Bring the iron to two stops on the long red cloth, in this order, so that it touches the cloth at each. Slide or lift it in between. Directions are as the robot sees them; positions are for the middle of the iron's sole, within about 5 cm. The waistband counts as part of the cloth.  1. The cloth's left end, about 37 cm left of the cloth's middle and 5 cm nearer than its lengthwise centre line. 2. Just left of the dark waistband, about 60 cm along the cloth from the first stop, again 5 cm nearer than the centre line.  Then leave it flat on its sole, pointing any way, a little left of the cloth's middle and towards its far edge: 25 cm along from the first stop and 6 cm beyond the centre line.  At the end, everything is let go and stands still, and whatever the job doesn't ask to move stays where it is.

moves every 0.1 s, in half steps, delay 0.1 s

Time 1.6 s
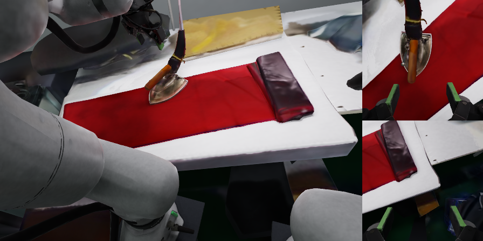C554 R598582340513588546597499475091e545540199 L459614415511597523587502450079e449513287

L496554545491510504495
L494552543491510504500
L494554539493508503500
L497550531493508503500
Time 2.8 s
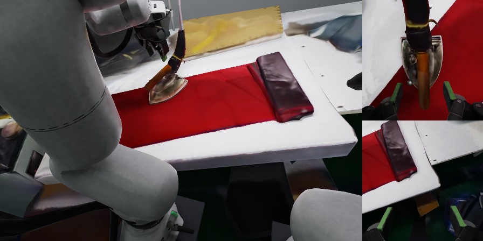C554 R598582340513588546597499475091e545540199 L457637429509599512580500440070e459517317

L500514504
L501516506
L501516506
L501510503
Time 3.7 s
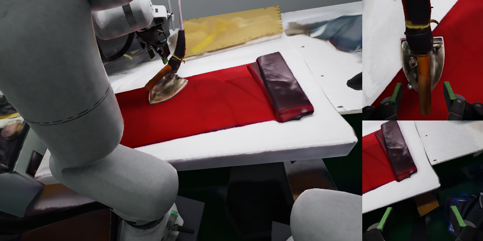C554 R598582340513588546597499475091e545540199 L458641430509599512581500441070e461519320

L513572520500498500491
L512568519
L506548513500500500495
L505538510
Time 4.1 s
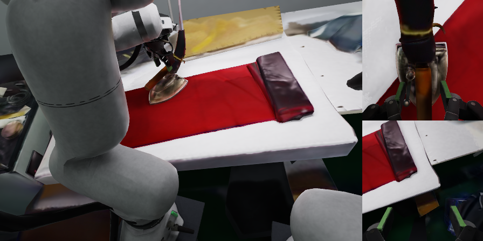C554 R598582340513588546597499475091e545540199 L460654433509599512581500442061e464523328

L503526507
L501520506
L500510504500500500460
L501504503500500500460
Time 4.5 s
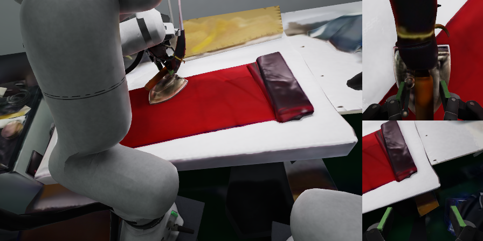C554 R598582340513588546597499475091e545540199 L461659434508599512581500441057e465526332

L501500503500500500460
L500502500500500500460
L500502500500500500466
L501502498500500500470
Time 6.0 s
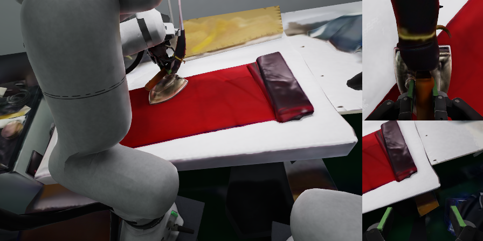C554 R598582340513588546597499475091e545540199 L461659433508599511581500441029e465525332

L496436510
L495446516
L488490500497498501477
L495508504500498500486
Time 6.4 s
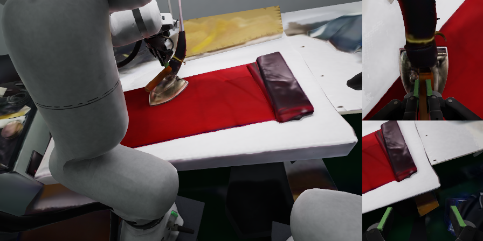C554 R598582340513588546597499475091e545540199 L461650433509599511581499441010e464522327

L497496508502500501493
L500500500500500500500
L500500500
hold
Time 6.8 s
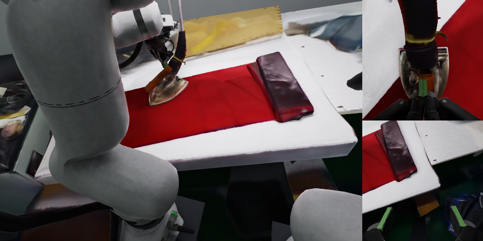C554 R598582340513588546597499475091e545540199 L461652433509599511581499442000e464523328

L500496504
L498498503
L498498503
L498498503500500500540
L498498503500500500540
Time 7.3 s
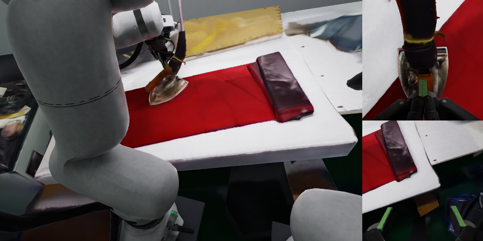C554 R598582340513588546597499475091e545540199 L462652433509599511581499442001e464523328

L496498502500500500540
L497500501500500500540
L500500500500500500540
L500500500500500500536
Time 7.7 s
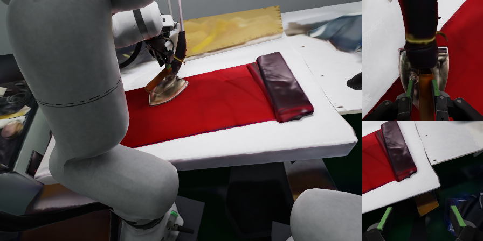C554 R598582340513588546597499475091e545540199 L461651434509599511581499442038e464523328

L500500500500500500526
L500500500500500500516
L500500500500500500506
hold
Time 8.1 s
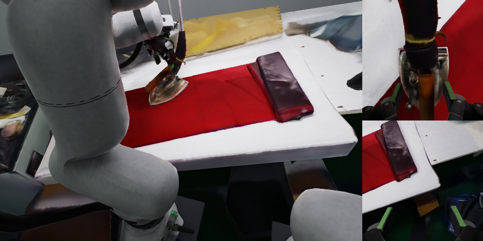C554 R598582340513588546597499475091e545540199 L461651433509599511581499442070e464523328

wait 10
L499470497
L497442493502502501500
L493460481502502501494
L490506470500500500494
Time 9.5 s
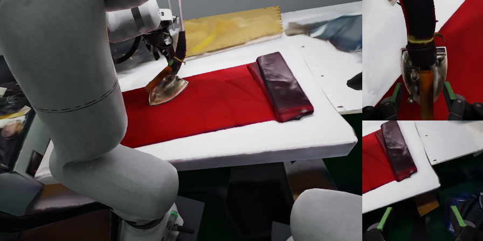C554 R598582340513588546597499475091e545540199 L461645433509599512581500441069e463521325

L496560483502500501492
L505568503
L505542508
L501530506
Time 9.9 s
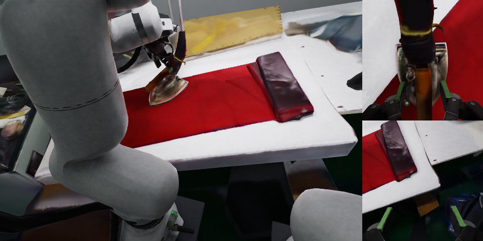C554 R598582340513588546597499475091e545540199 L461654430509599512581500441060e463522327

L501520506
L503528502
L503526507
L502508504500500500460
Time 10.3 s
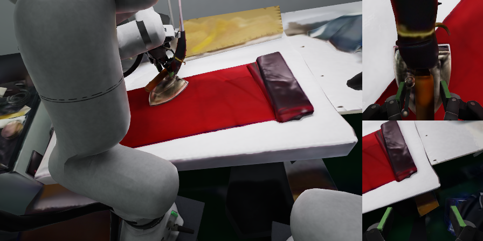C554 R598582340513588546597499475091e545540199 L461659431509599512581500441060e465525331

L499500502500500500460
L500498500500500500460
L500498500500500500460
L501500498500500500465
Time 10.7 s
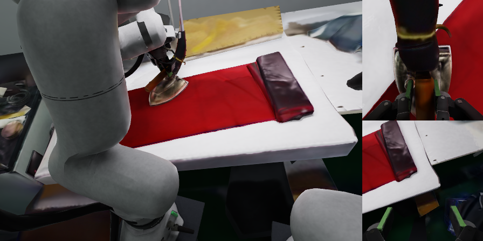C554 R598582340513588546597499475091e545540199 L461660432509599512581500441032e465525331

L501500498500500500470
L501500498500500500470
L501500498500500500470
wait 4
L501494498
L501488498
L501474498
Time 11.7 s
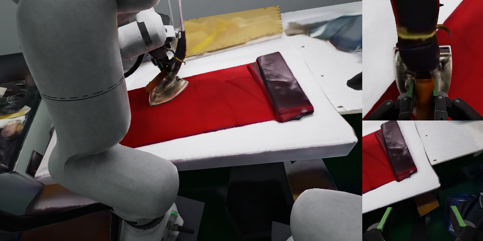C554 R598582340513588546597499475091e545540199 L461660431509599512581500441030e465525331

L500462500
L498448506
L497438517
L498454515
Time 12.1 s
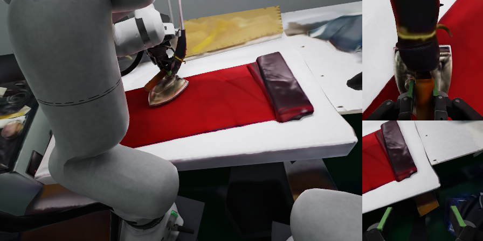C554 R598582340513588546597499475091e545540199 L461656430509599511581500441030e464523328

L499474513
L499484513
L498482515
L498478518
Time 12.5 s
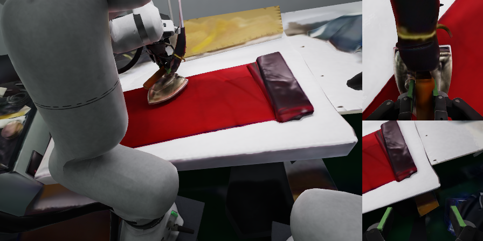C554 R598582340513588546597499475091e545540199 L461654429508599510581499441030e463522327

L499478516
L500484512
L501494503
hold
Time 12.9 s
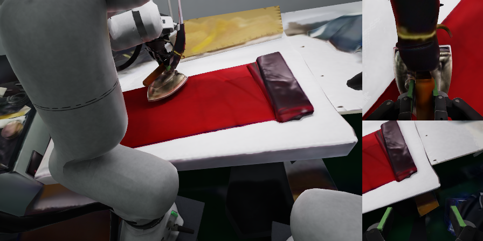C554 R598582340513588546597499475091e545540199 L461651431509599512581500441030e463522326

L498498503
L501498503
L499498502
hold
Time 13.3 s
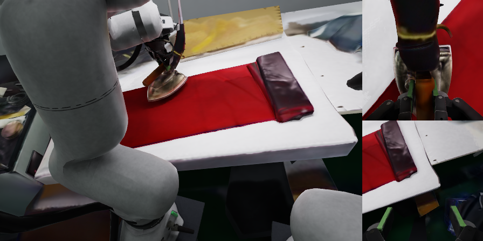C554 R598582340513588546597499475091e545540199 L461651431509599512581500441030e463522326

hold
L488500493
L476500482
L454500468
L442500461
L438500459
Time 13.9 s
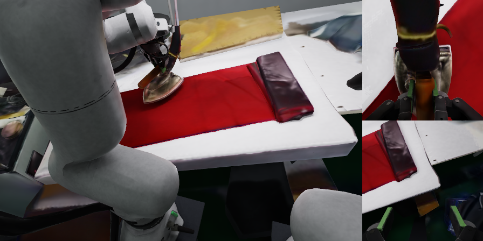C554 R598582340513588546597499475091e545540199 L457651429509599512581500441030e462521324

L440500460
L445500463
L444500462
L442500461
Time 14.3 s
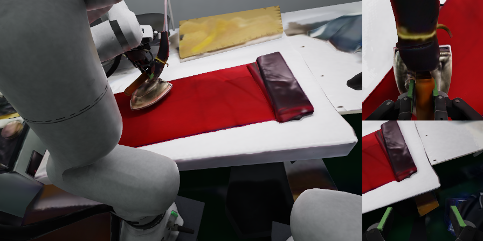C554 R598582340513588546597499475091e545540199 L442651420509599512581500441030e457518319

L443500459
L442498461
L442500461
L444500462
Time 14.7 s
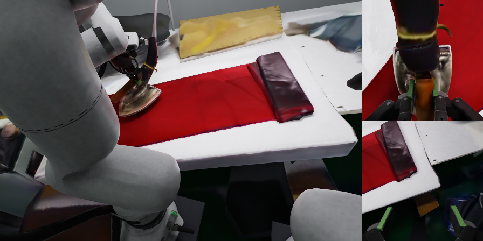C554 R598582340513588546597499475091e545540199 L430651412509599512581500441030e453517315

L442500461
L442500461
L444500462
L443500459
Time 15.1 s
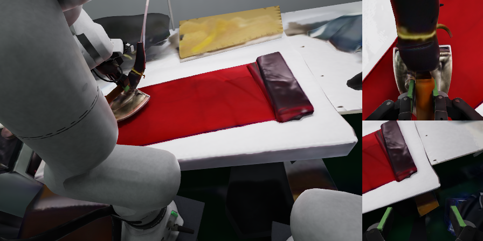C554 R598582340513588546597499475091e545540199 L420651406509599513581500441030e450516312

L443500459
L442498461
L440500460
L443500459
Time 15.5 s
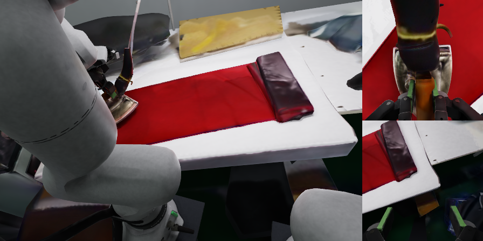C554 R598582340513588546597499475091e545540199 L406651397509599513581500441030e447515309

L445500460
L445500460
L445502463
L445508463
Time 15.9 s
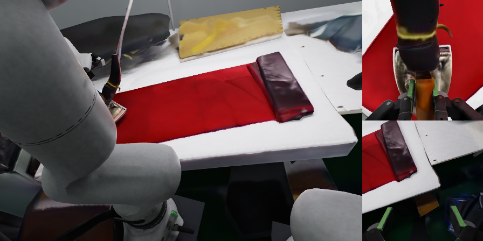C554 R598582340513588546597499475091e545540199 L395651389509599513581501441030e445515307

L449512468
L463512479
L475518487
L483522489
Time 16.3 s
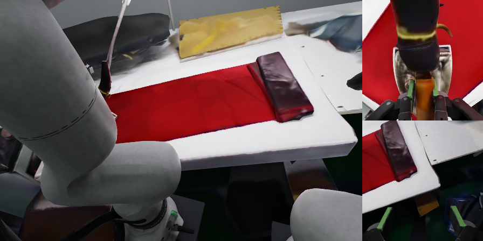C554 R598582340513588546597499475091e545540199 L386653383509599513581501441030e443516309

L480526487
L485514490
L492510497
L498512499
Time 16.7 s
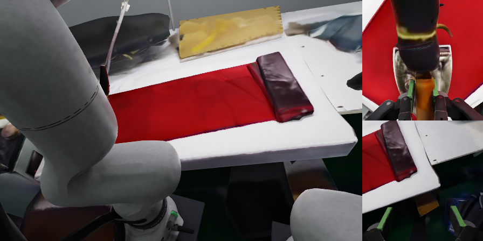C554 R598582340513588546597499475091e545540199 L383657382509599513581500441030e443517313

L498520496
L493520496
L495516497
L497514498
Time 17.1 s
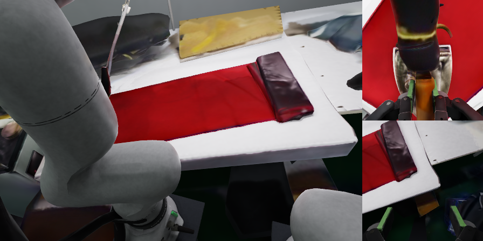C554 R598582340513588546597499475091e545540199 L384659382509599513581500441030e443518315

L495516497
L496514495
L494514494
L495514492
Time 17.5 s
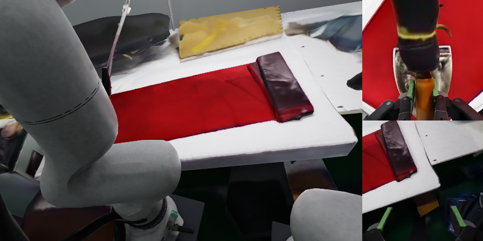C554 R598582340513588546597499475091e545540199 L384660383509599514581500441030e442518315

L495514492
L495514492
L495514492
L495514492
L495514492
L495512492
L495512492
L495512492
L495512492
L495512492
L495502492
L495492492
L495482492
L497472493
L514464497
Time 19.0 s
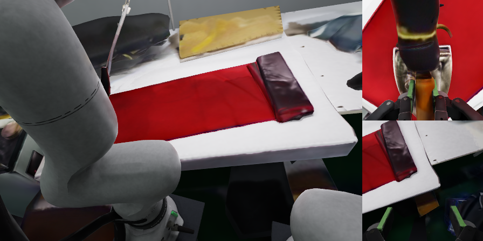C554 R598582340513588546597499475091e545540199 L383658382508599512581501441030e443518314

L528464501
L552472504
L563480505
L571490507
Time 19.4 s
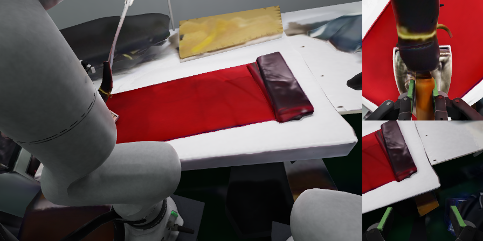C554 R598582340513588546597499475091e545540199 L390652383509599512581500441030e444515306

L571494507
L566494508
L567494509
L569494510
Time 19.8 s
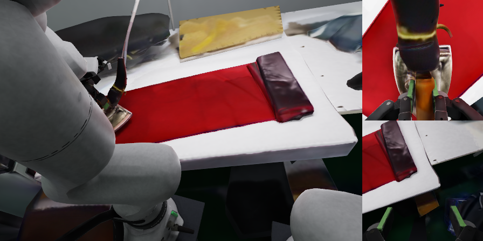C554 R598582340513588546597499475091e545540199 L404652385509599512581500441030e446514300

L569496510
L569496510
L567496509
L567494509
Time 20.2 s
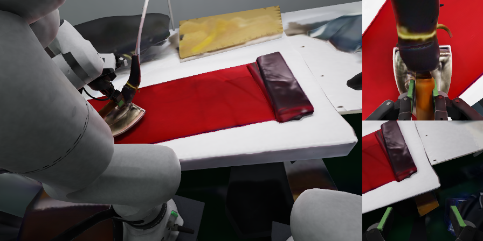C554 R598582340513588546597499475091e545540199 L417652387509599512581500441030e447513297

L570494509
L570494509
L567496509
L569496510
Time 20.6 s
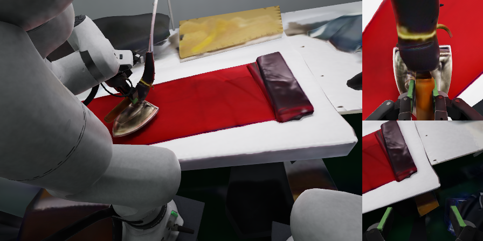C554 R598582340513588546597499475091e545540199 L433652389509599512581500441030e450513295

L569494510
L569494510
L569494510
L569496510
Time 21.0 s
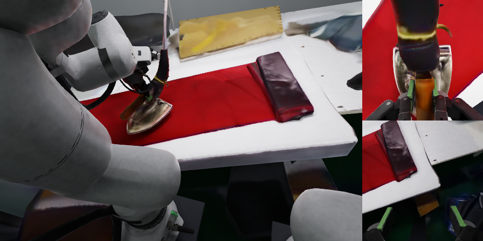C554 R598582340513588546597499475091e545540199 L447652391509599512581500441030e452513295

L568496512
L570496513
L570496513
L570494513
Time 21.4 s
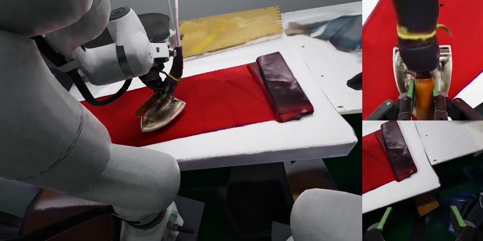C554 R598582340513588546597499475091e545540199 L461652393509599512581500441030e454513297

L570496513
L570496513
L569496515
L570496513
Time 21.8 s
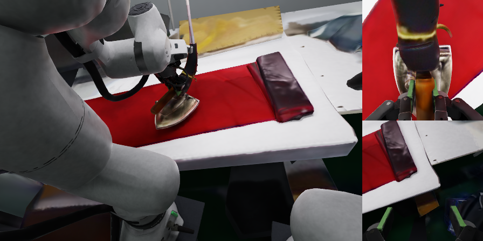C554 R598582340513588546597499475091e545540199 L475652395509599512581500441030e457513299

L570496513
L568496512
L570494513
L570494513
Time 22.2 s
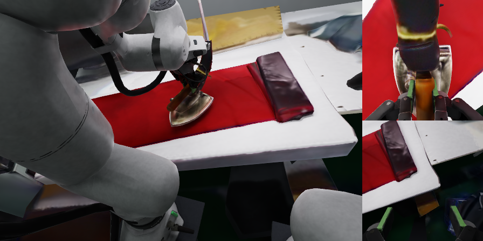C554 R598582340513588546597499475091e545540199 L490652397509599512581500441030e461514303

L568494512
L569496510
L569494510
L567494514
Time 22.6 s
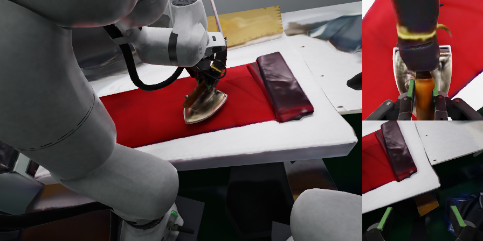C554 R598582340513588546597499475091e545540199 L502652399509599512581500441030e464515307

L570496513
L570498513
L569498510
L565500510
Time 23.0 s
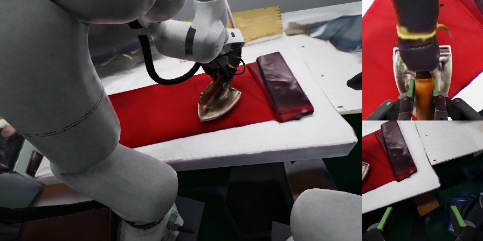C554 R598582340513588546597499475091e545540199 L518652401509599512581500441030e469517312

L557504510
L538504507
L527510505
L519512503
